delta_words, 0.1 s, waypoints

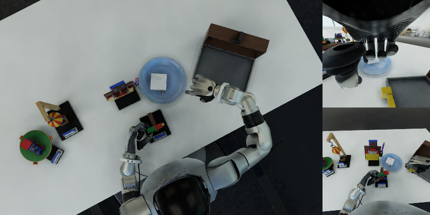R 125 1244 128, -17 97 -17, 88 7 -47, 38, tips -7 -66 138, -8 -118 135, 5 -76 88, 19 -80 86, 30 -85 75. L -35 1248 7, 91 -1 41, -41 -8 91, 11, tips 0 83 132, -3 107 132, 7 79 84, 22 81 85, 36 82 77. Camera 1339, 0 100 7, 100 0 0

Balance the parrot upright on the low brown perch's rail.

R up 1 tipaway 0 open 4t500500500i500500500m500500500l500500500 L up 1 away 1 tipright 1 close 11t500500500i500500500l500500500
